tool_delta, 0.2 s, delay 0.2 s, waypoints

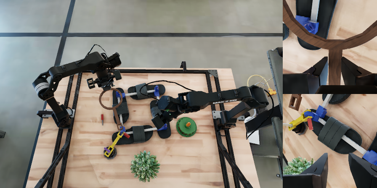R 77 863 260, -56 83 -10, 61 49 62, 25. L -197 911 483, 0 100 0, -94 0 -35, 16. Camera 1054, 0 90 43, 100 0 0

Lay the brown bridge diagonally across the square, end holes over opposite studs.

R480524450504496508501 L578431508500501451484
